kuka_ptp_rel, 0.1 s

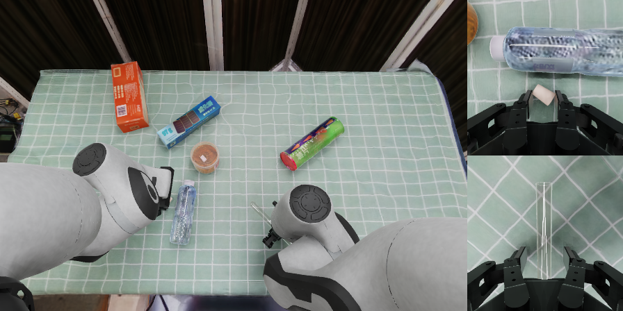R joints -1 11 16 -161 -20 170 122, 339 -127 24, 0 0 -100, -74 68 0, 48. L joints -8 14 0 -151 -45 163 81, 404 197 25, 1 -20 -98, -100 2 -1, 29. Camera 226 5 835, 37 0 -93, 5 -100 2

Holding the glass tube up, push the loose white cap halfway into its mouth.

R: GRIP(48.0)
L: PTP_REL {A1 0.18, A2 0.13, A3 0.21, A4 0.04, A5 0.14, A6 0.02, A7 0.11}
L: GRIP(0.0)
